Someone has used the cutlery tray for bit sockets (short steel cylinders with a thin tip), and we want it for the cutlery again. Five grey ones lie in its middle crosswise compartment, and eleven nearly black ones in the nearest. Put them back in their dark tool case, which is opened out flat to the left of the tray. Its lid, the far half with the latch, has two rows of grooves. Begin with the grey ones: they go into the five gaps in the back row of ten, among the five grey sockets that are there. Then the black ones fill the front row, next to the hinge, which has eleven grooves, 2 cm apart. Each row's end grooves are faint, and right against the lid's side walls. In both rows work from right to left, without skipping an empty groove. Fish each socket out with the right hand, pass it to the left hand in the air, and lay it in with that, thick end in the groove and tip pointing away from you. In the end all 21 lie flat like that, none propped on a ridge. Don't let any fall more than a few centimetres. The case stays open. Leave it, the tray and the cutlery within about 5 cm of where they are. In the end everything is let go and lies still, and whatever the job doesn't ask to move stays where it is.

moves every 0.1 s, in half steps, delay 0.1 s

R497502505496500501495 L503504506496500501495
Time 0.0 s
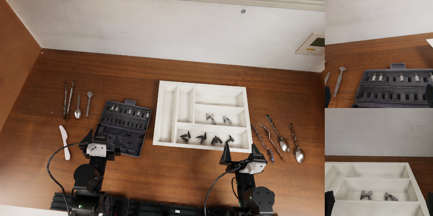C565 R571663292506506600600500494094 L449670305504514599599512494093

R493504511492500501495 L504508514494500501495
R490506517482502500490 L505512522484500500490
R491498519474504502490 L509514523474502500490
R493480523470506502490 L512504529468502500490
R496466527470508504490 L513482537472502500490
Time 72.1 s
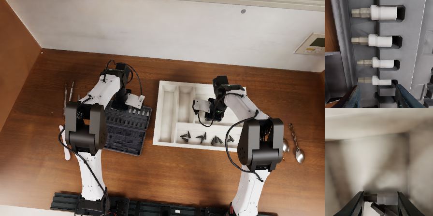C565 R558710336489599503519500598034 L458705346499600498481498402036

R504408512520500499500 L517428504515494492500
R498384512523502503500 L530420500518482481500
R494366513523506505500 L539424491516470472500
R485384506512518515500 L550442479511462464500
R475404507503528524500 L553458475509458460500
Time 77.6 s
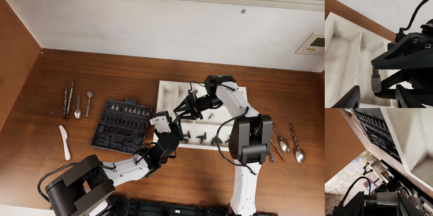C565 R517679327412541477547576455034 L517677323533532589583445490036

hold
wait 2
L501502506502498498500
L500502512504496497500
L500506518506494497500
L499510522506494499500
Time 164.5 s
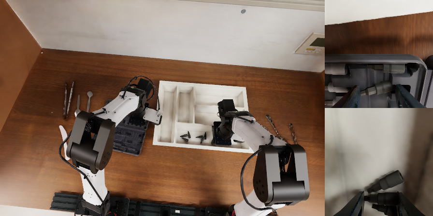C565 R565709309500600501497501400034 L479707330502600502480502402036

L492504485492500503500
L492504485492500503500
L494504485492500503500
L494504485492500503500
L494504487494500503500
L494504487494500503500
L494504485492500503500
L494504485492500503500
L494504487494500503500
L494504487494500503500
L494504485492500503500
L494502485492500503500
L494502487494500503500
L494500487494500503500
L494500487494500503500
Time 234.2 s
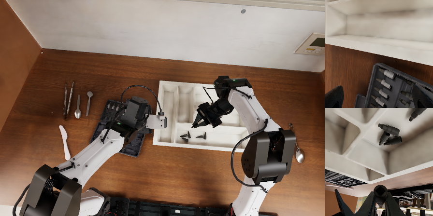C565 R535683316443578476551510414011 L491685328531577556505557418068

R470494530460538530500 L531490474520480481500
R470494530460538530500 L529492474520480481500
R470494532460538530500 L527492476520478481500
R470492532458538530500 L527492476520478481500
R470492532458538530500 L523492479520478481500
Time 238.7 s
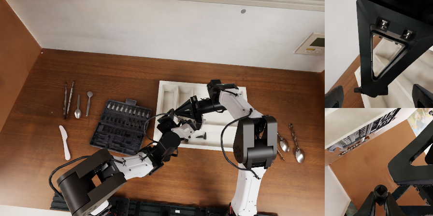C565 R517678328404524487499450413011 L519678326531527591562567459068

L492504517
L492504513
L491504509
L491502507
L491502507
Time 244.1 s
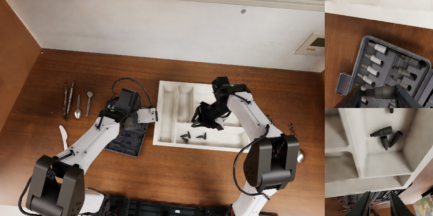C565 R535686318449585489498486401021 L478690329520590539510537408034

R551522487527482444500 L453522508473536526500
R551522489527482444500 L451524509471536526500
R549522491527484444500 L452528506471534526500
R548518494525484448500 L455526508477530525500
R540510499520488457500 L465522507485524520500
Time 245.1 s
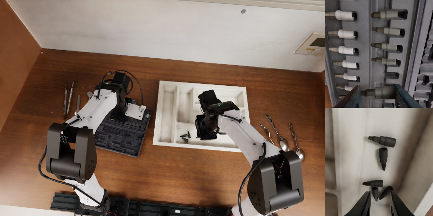C565 R543695312491599504511505401021 L462696332503600507480507402034

R521498507510496485500 L488518498495508505500
R519502507508496487500 L490520497495506505500
R517506506507496489500 L487526496495506505500
R515504506507496491500 L489526495495506505500
R515498508507496491500 L491520495496506503500
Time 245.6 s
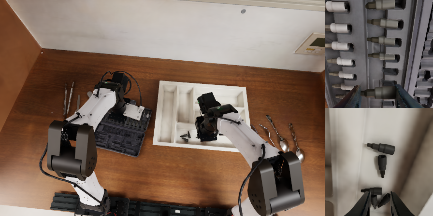C565 R545697311494600506512506401021 L460697332501600505478506403034

R515494508505496491500 L495520491494504503500
R514492510507496491500 L495518491494504503500
R514492510507496491500 L496518488494504503500
R514492510505496491500 L496518488494504503500
R511492509505496493500 L497518490494504503500
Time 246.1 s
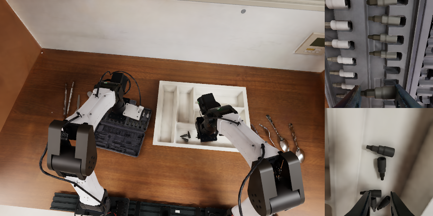C565 R545698311495600506513507401021 L459698332501600506478506403034

R507492507503498495500 L498516488494502503500
R505492505 L499510490
R503494506 L499504494
R501496504
R499496504
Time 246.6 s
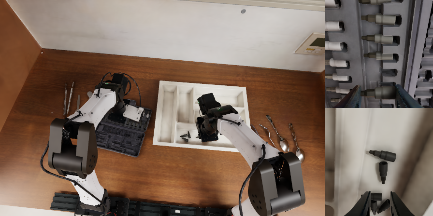C565 R547697312498600508515508401021 L459700331500600504477503403034

R499496504
R499496504
R499496506
R499496504
R499498504
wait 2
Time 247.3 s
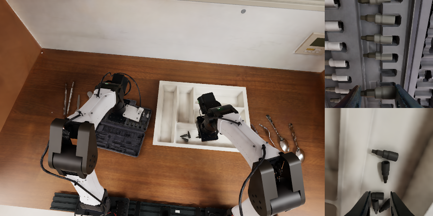C565 R546697312498600508515509401021 L459700331500600503477503403034

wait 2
R498512498498498498500 L500506500
R497522496496498499500 L500512502498502498500
R497538494492498497500 L501518504
R497552492487496496500 L503520506
R497556490485496494500 L503514508
R497552490487496496500 L501512504500500498500
R495544495492496497500 L501510504
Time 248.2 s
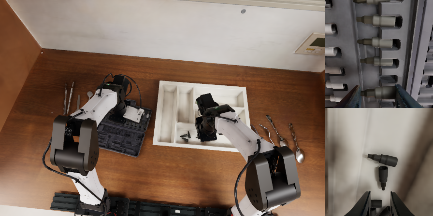C565 R546701312499600504515504401021 L459703331499600502476501403034

R497540494492496497500 L501510504498500498500
R497536492492496497500 L503506506
R497534492492496497500 L503506506
R497534492492496497500 L501504508
R497532494492496497500 L501500508
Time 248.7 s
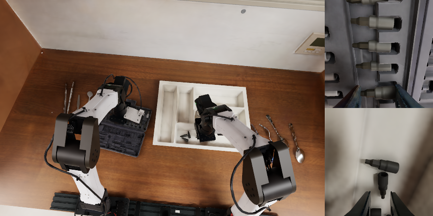C565 R546705312499600502515502401021 L459705331499600499476499403034

R497530494494496497500 L501502508
R495528497495496497500 L501504508
R495528497495496497500 L501504506
R497528494494496497500 L501504506500500498500
R497526492494496497500 L501502504
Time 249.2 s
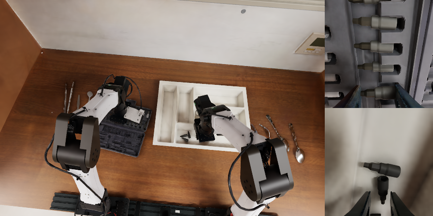C565 R546707312500600501515501401021 L459706331499600500476500403034

R497522494495498497500 L501502506
R497520494 L501500506
R497520494 L501500506
R497520494 L501500506
R499518494 L501500506
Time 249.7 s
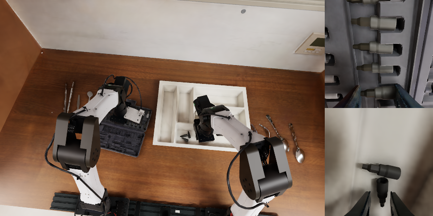C565 R546708312500600500516500401021 L459706331499600499476499403034

R501512496 L501500506
R502506498 L501500506
R502504498 L501500506
R501502496 L501500506
R501502496 L503500504
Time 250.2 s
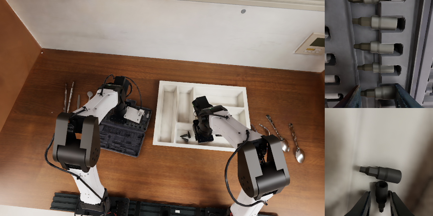C565 R546710312501600499516499401021 L459706331500600499476499403034

hold
L500496502
R500502498 L500496502
R500502498 L502496502
L502498502
L500498502
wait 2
R502502498498498500495 L503498504
R500502498498498500495 L503498506
R500502498498500500491 L503498506
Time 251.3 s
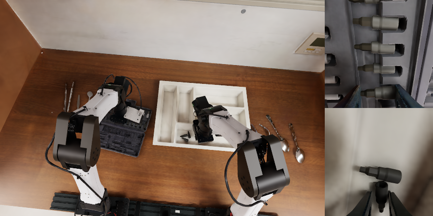C565 R546710312501600499516498401018 L459707332500600499476499403034

R500500498500500502492 L502498502
R500498500500500502494 L502498502502500500514
R500498498500500502495
R500498498500500502495 L502498500502500500496
R500498498500500502495 L502498500500500500490
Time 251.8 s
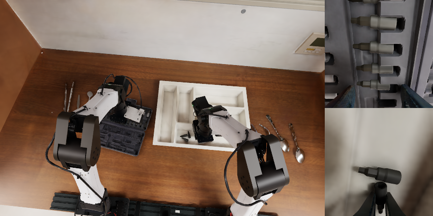C565 R546710312501600498516498401011 L459706332500600500476500403043

R500500498500500502505
R500500498
R500500498
hold
hold
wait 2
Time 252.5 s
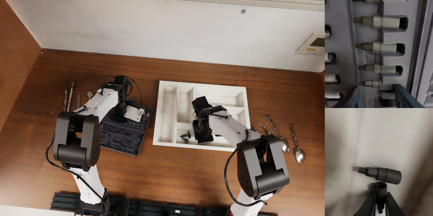C565 R546710312501600499517498401011 L459706333500600501476501403035

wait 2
R500488502502500500500 L500490502504500499500
R499476506506500501500 L499480506506500499500
R499448510515500504500 L505458507512500498500
R498418514521500505500 L511434509518500496500
R496398519523500507500 L529424504527494488533
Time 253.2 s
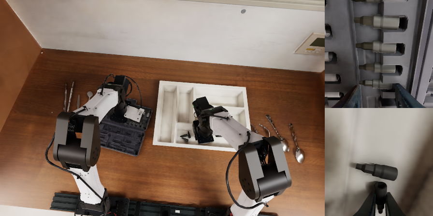C565 R545708311499600501517501401011 L459705333500600502476502403035

R496396517521502507500 L548428496534490481533
R487418522508506517500 L562448479533486475516
R478430531498510529500 L566464469529484474500
R469438543491516538500 L564472467526482472500
R465450543485518540500 L564474465526482472500
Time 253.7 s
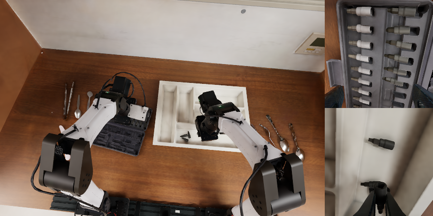C565 R544693312490599504514505401011 L468693333512596526483528405068

R461464538481516541500 L564474465526482470500
R458468536480518543500 L562474465526480470500
R457464538480518545500 L560478466524480470500
R457464538478520545500 L558480466525480472500
R455464536478518545500 L556482468525478472500
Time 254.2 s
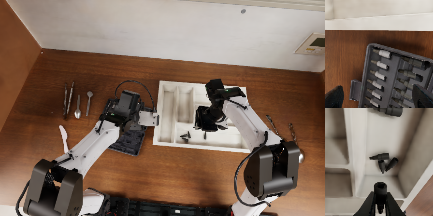C565 R538688316466594490505492400011 L483687330527583549498551414068

R455466536478520545500 L550484469525476474500
R455464536478520545500 L547484471525474474500
R456464536478520543500 L543486474525474476500
R456464536478520543500 L539486477527472476500
R456466536476520546500 L537486479527472476500
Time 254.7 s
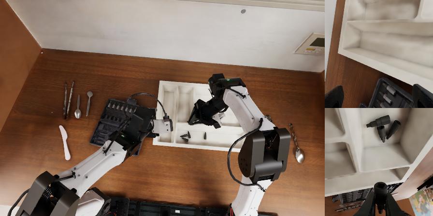C565 R531684320442579480500475403011 L498682325537564567516567427068

R456466534476520546500 L534488481527470476500
R458468534476520544500 L530492484525470478500
R468470531484516532500 L509510489513474488500
R470472528484514530500 L501522490509476493500
R474472528484514530500 L503512494513478490500
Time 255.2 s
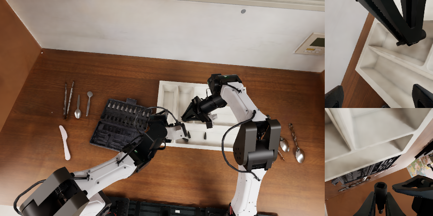C565 R524682323424560475499461408011 L510676323540543581535575444068

R475478526485514526500 L505512491511482492500
R479480523487512524500 L499520492506484497500
R483480523491512519500 L497518494506486499500
R485482522490510517500 L499516494504488499500
R487486520492508513500 L499514496504488499500
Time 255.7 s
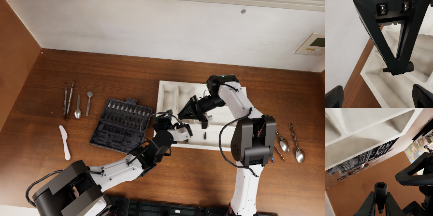C565 R520680325415547475500454411011 L515675322537533587543576452068

R488490518493506511500 L495510497504490499500
R486490516495506507500 L498508500502492498500
R482490515495506507500 L501506504502492500500
R482492515495506505500 L505506505502494500500
R485492512495504505500 L505498505502494498500
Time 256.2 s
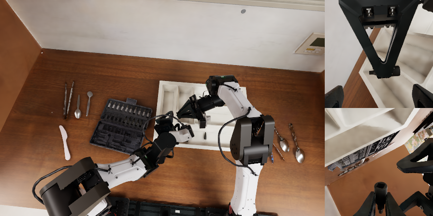C565 R519679326412543477500452412011 L516678322535533588543577453068

R487494508494502503500 L503490506503494495500
R489494506 L503490504503494495500
R489494506 L500492502503494495500
R489494506 L500492502504496497500
R489494506 L500492502504496497500
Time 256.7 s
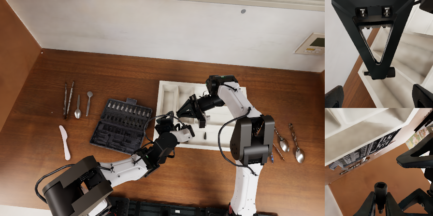C565 R518679327412542478499451413011 L516678322534533588544577454068

R491494507 L500494502
R495496505 L500496502
R498498502
R498498502
hold
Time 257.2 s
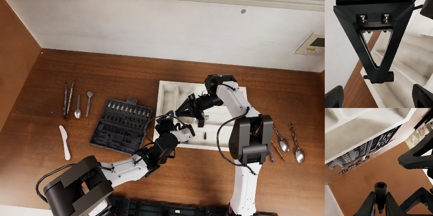C565 R517679327412541477499450413011 L516677323533532589545577456068

hold
hold
hold
L503504508498500498500
L504506516
L504506516
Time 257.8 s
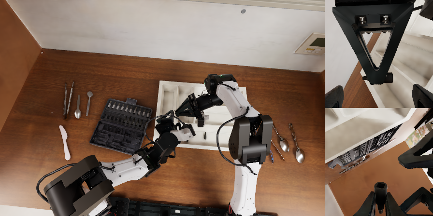C565 R517678327412541477499450414011 L517677323533531589546577456068

L502506516
L500506518
L501506520
L500508518
L500506518
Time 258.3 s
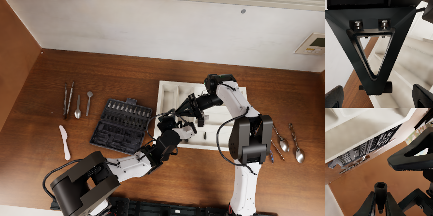C565 R517678327412541477499450414011 L518678326533532589546577456068

L498506516
L498504514
L495504511
L495504507
L495504507
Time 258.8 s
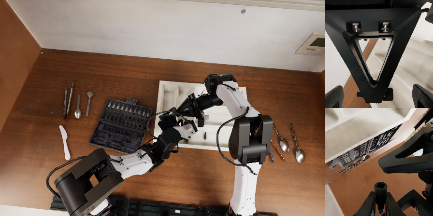C565 R517678327412541477499450414011 L519679327533531589547576456068

L495504507
L495504505
L497502505
hold
hold
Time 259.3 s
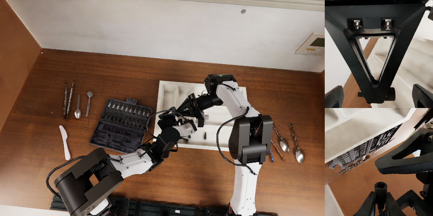C565 R517678327412541477499450414011 L519679328533532589547576455068

hold
hold
L498500500500500500495
L498500500498498500495
L498500500498498500490
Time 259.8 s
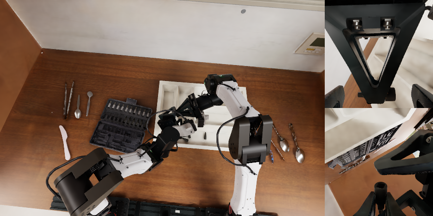C565 R517678327412541477499450414011 L519679328534532589546577455065

L500500500500498500490
L500498500500498498490
L500498500500500498490
L500498498500500498490
L500498498500500498490
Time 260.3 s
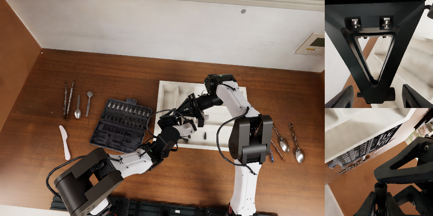C565 R517678327412541477499450414011 L519679328533532588546577455047

L500498498500500498490
L500500498500500500490
L500498500500500500490
L500500500500500500490
L500500498500500500495
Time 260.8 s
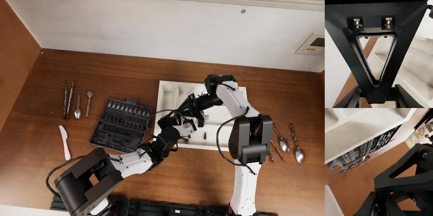C565 R517679327412541477499450414011 L518679328533532589546576455034

L500498500500500500495
L500500498500500500495
L500500498500500500505
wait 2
R500500500500500502514
R500500500500500502510
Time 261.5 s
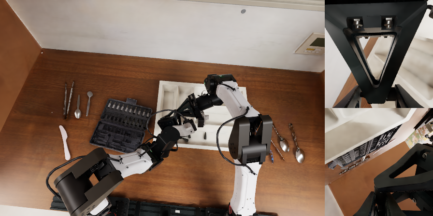C565 R517679327412541477499450414014 L518679328533532589546576455034

R500500500500500502505
hold
hold
hold
hold
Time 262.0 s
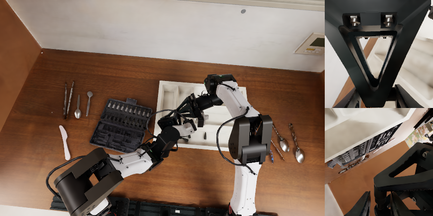C565 R517678327411540477500450413021 L518679328533532589546576455034

R514496502 L494502499
R527490504 L486504498
R535494507514494496500 L473508498496502503500
R545498506527490492500 L459514497493502505500
R547504502539484487500 L450518501487504512500
R546508496544478482500 L451516499484510514500
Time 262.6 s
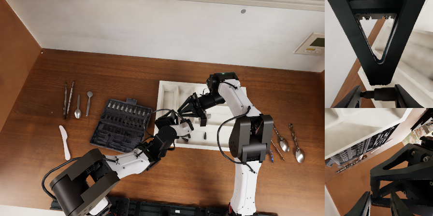C565 R520677327412541475503453412021 L515680328532535588545576453034

R543506490548474479500 L455512498480514515500
R543500488551472477500 L455510498478516517500
R545494488553470477500 L460508499478518517500
R546494486551470477500 L464500505482520515500
R548500483551470477500 L471488512483520510500
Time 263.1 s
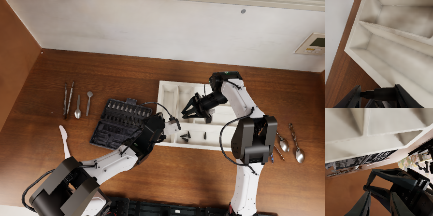C565 R525680326421555474515476404021 L502686327529556577533570437034

R548504481549470475500 L474482514485522510500
R550504481547468473500 L474482514485522510500
R548502483547468473500 L472484514485522512500
R548504483547466473500 L472486514485522512500
R548504481545466474500 L470486516485522512500
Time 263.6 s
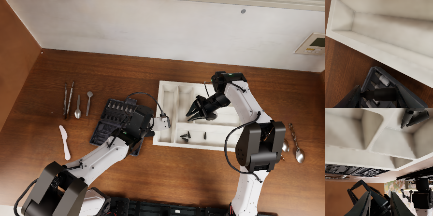C565 R530682323432570478532501405021 L491689328527573563521559422034

R546504482543464472500 L470490516486522514500
R546504482543464472500 L468494516484524514500
R546506482542462470500 L468504514480524515500
R544504480542462470500 L466512515480522517500
R542504480540460470500 L466514515480522517500
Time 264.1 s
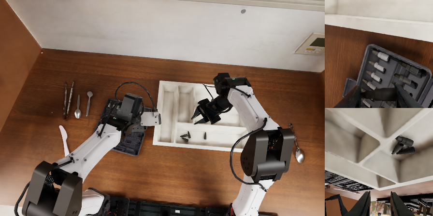C565 R536685321446583484552518416021 L481688329523585548508547412034

R539504478540460468500 L464514515480522517500
R539508478538460467500 L460514518480522515500
R541508478536460467500 L460514518480522515500
R542506480536460465500 L460516518478522517500
R544508482536460465500 L460518518478522517500
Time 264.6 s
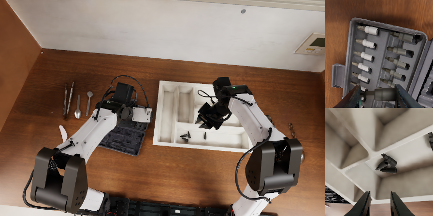C565 R541688318461592492573526436021 L472691330515594530496531405034

R542508482533460463500 L458520518478520517500
R544508482531460461500 L454522516478520517500
R544508482531460459500 L454524518480520517500
R544508482531460459500 L456524516482518517500
R544508484529460460500 L459524514484516516500
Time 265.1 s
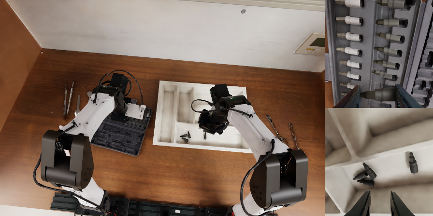C565 R546691315478598503590521462021 L463693332508599513485514402034

R542508484527462460500 L463524513486514514500
R537504489518474467500 L473520512491512509500
R533502489514480472500 L477520509493510507500
R531502494515486476500 L479520507495508505500
R529502490513488478500 L479522507495506505500
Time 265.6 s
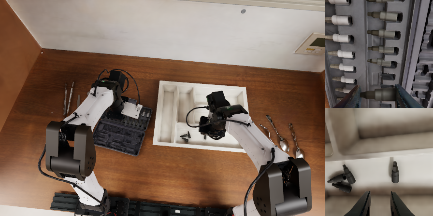C565 R549695313492599511598510482021 L458696333502600506479506403034

R525496493512490482500 L482522504494504503500
R524498495510494486500 L487522506496504503500
R522502495509496489500 L491520505
R521504493509498491500 L490522503
R521502493507500491500 L490522503
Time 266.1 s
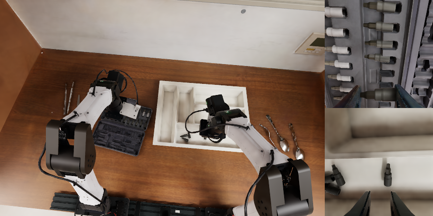C565 R551697312496599513599505488021 L456697333501600505478505403034

R520496495507502491500 L492522501
R520492497507502491500 L492522501496504501500
R518492498507502493500 L494522501496504501500
R518492498507502493500 L494522499494504501500
R518492498507502493500 L495522497494504501500
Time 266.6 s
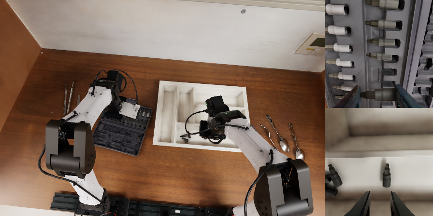C565 R552698312497599514599505489021 L455697334501600506478506403034

R516492500505502493500 L496518499
R510494501505502495500 L498508500
R506498499
hold
hold
